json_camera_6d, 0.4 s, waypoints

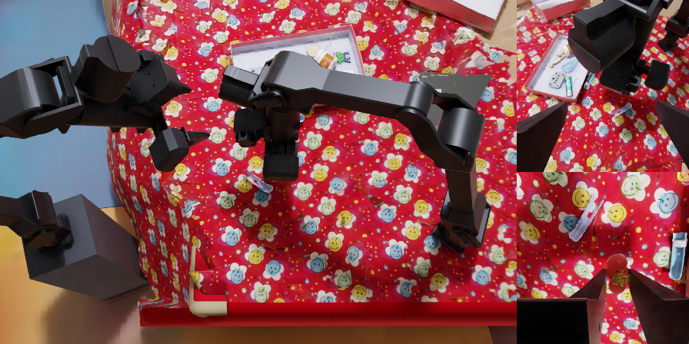R 45 -49 893, 2 36 93, 4 -93 36, 17. L -104 -94 732, 71 -3 70, 38 86 -35, 86. Camera 934, -2 -35 -94
{"right": {"position": [0.045, -0.049, 0.893], "rotation": [-0.999, -0.035, 0.034, 0.045, -0.932, 0.360], "gripper": 0.017}, "left": {"position": [-0.104, -0.094, 0.732], "rotation": [0.589, -0.514, -0.624, 0.378, 0.857, -0.349], "gripper": 0.086}}

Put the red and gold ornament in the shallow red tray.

{"right": {"position": [0.059, -0.106, 0.928], "rotation": [-0.929, -0.342, 0.143, 0.371, -0.867, 0.332], "gripper": 0.000}, "left": {"position": [-0.104, -0.095, 0.732], "rotation": [0.587, -0.515, -0.625, 0.378, 0.857, -0.351], "gripper": 0.086}}
